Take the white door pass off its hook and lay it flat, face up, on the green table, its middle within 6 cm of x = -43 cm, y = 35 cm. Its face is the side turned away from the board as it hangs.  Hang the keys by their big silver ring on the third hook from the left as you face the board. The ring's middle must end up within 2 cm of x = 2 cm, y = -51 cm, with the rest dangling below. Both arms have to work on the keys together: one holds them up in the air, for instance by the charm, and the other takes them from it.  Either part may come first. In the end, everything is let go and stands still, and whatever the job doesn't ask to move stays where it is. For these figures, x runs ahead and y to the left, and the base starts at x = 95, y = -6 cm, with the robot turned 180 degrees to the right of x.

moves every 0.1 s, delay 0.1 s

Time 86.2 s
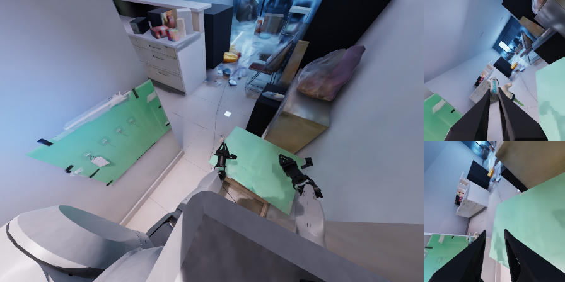C558 R598661323491536593555579474034e562650172 L514678360514476596564576509015e450651224 E525557

Re511497496 L445493520498488500500
Re513496495 L449492517498488499500
R502499499 L448491516499489499500
R505498499 L445490515499489500500
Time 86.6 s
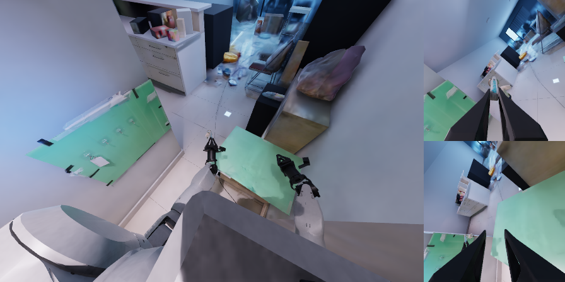C558 R597661323490536593555580474034e563649171 L492675369497478598563575519015e448651223 E525557

L443490514499488500500
R498499500 L444489510499489500500
L443488508499489500500
L443487504499489500500e495498494
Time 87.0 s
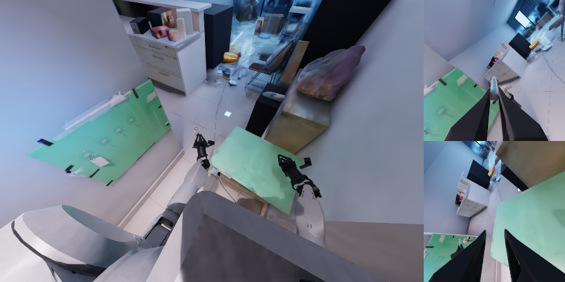C558 R598661323491536593555580474034e564649171 L469671373480480596560575528015e446651222 E525557

Re508497497 L442487501499489500500e496498493
Re508497497 L443487496499489500500
L446488491498490499500
R501498500 L447488487498490499500
